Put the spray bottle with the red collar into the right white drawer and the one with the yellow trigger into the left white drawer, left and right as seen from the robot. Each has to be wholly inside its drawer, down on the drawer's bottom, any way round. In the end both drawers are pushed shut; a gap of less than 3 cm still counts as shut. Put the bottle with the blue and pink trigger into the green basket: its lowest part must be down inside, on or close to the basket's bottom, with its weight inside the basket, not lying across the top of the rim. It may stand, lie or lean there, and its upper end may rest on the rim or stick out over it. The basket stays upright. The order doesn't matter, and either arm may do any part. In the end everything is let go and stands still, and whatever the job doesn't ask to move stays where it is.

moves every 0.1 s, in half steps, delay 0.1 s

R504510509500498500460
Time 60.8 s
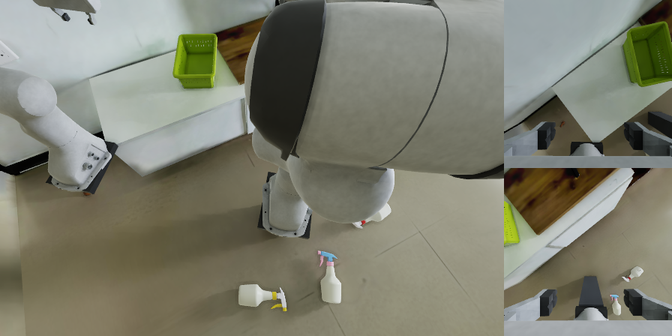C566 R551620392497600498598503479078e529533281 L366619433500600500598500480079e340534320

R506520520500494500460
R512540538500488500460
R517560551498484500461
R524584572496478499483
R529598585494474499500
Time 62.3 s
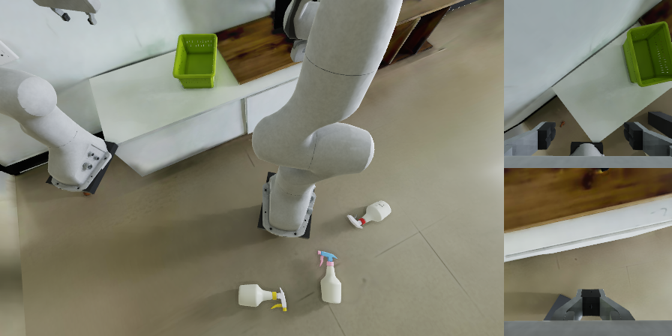C566 R565670439500600497596501529000e544540355 L366619433500600500598500480079e340534320

R532608598497472497500
R528596583499476498500
R520586564500482498500
R514580553500484500500
R509576539500488500500
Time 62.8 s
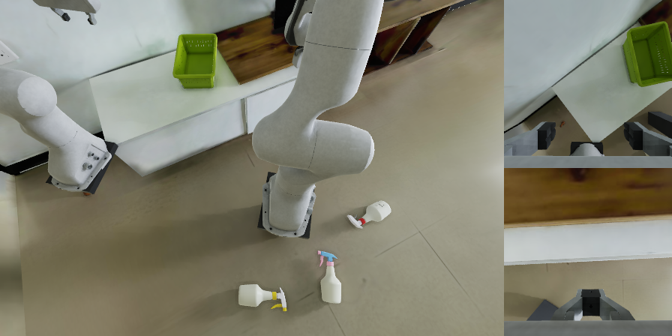C566 R570687453502600495591500540000e547555373 L366619433500600500598500480079e340534320

R506576534500492500500
R504566528500494500500
R503556521
R502538517
R501524513
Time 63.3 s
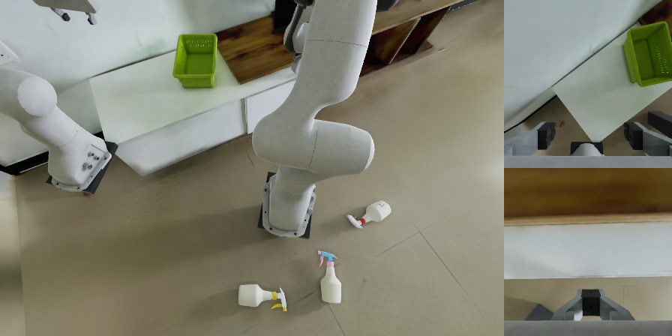C566 R570697456502600495591501542000e549563379 L366619433500600500598500480079e340534320

R502514509
R503510507
R501510504
R501510504
R501510502
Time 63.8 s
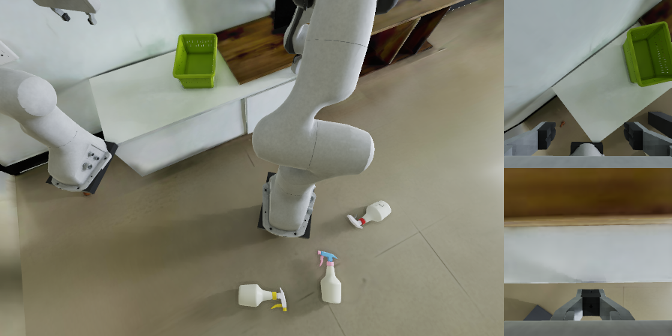C566 R570698457502600495590500543000e549564380 L366619433500600500598500480079e340534320

R501508502
hold
hold
hold
hold
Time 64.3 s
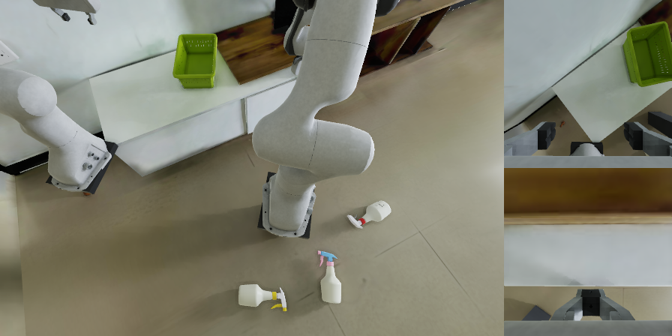C566 R570699458502600496590500544000e550565380 L366619433500600500598500480079e340534320

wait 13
R501498504
R502498509
R502500511
R501502513
R503506515
R502510517
R502514519
R502518517
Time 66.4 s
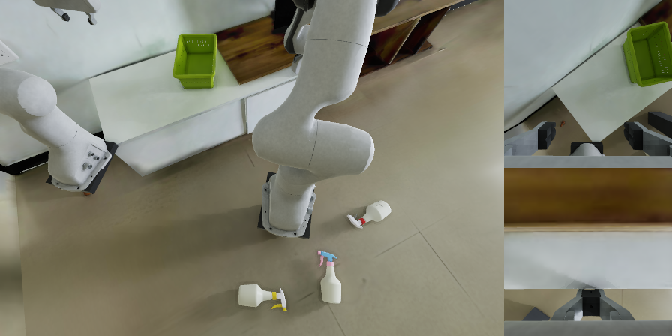C566 R571698460502600497590500544000e550566380 L366619433500600500598500480079e340534320

R500522516
R501522515
R501524513
R499524512
R499526512
